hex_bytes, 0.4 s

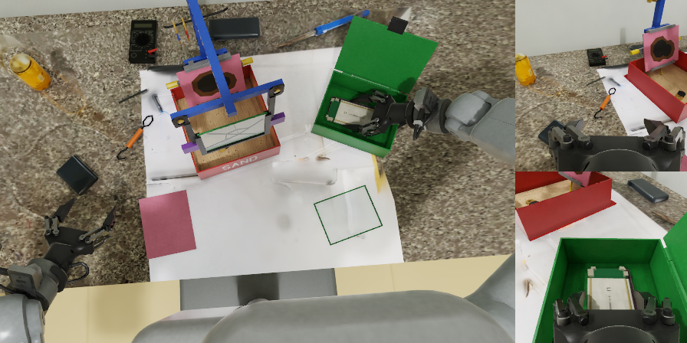R 235 1022 408, -68 68 28, 35 -3 94, 73. L -339 870 145, 16 58 80, 98 -1 -19, 89. Camera 1044, 0 97 24, 100 0 0

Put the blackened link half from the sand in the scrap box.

8BF8016D58087F98062FF800800800800800800000
